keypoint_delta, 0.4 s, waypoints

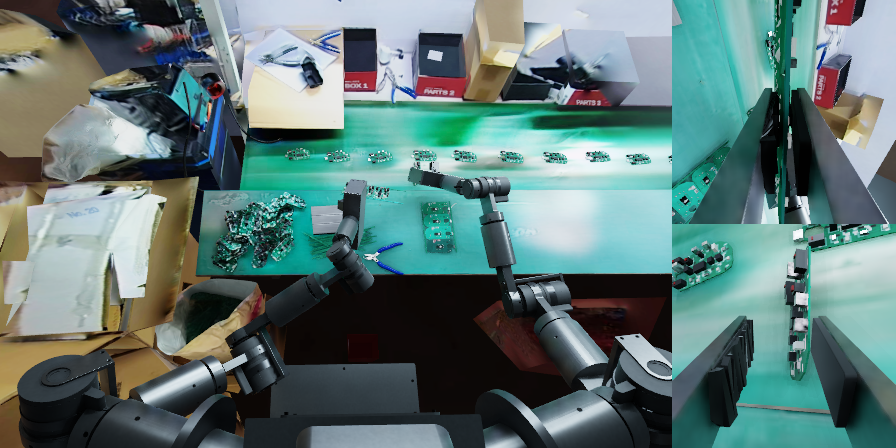R 286 1227 755, -29 74 60, 94 35 2, 30. L 82 1065 591, 25 55 80, 3 -83 56, 6. Camera 1266, 0 91 42, 100 0 0

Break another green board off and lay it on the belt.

R514467470492496497478503490 L500500500500505496500495504
